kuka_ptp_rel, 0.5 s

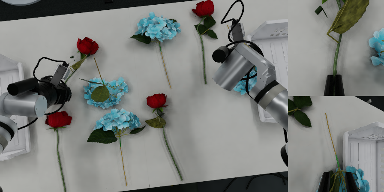R joints -54 -49 49 -70 -23 67 -51, 473 -389 125, 38 -43 -82, 1 -88 47, 27. L joints -54 47 -63 -52 82 25 113, 449 280 32, 39 -20 -90, -55 -83 -5, 4. Camera 231 -16 962, 16 -2 -99, -11 -99 0

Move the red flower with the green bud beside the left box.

R: GRIP(27.7)
L: PTP_REL {A1 -2.07, A2 -5.09, A3 2.03, A4 1.74, A5 -34.87, A6 6.79, A7 -58.20}
L: GRIP(0.0)
